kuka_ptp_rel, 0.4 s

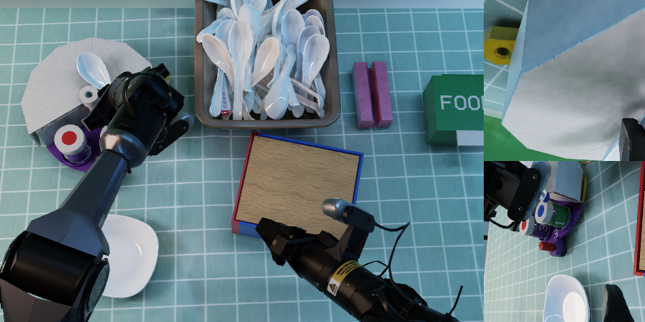R joints 51 83 -34 18 -17 51, 263 -7 151, 61 62 -49, -3 -60 -80, 29. L joints -21 120 -97 36 58 103, 488 231 105, 41 39 -83, -65 76 3, 9. Camera 53 40 1034, 33 0 -94, -1 -100 0

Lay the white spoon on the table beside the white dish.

R: PTP_REL {A1 -18.34, A2 -6.49, A3 10.91, A4 -21.55, A5 -7.77, A6 18.90}
R: GRIP(30.0)
L: PTP_REL {A1 -12.41, A2 -14.71, A3 30.77, A4 10.50, A5 -10.82, A6 -12.31}
L: GRIP(0.0)
